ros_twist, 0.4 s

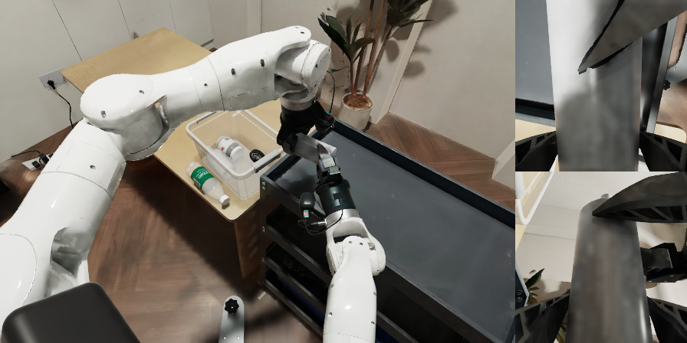R 585 186 261, 58 80 14, -19 -4 98, 53. L 572 257 264, 15 3 -99, -97 -16 -16, 54. Camera 113 -67 816, 45 46 -77, 70 -71 -1

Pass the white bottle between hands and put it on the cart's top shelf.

right_twist: {linear: {x: 0.007, y: -0.038, z: -0.001}, angular: {x: 0.00, y: 0.00, z: 0.00}}
right_gripper: {position: 0.039}
left_twist: {linear: {x: -0.009, y: 0.039, z: -0.004}, angular: {x: 0.00, y: 0.01, z: 0.01}}
left_gripper: {position: 0.075}
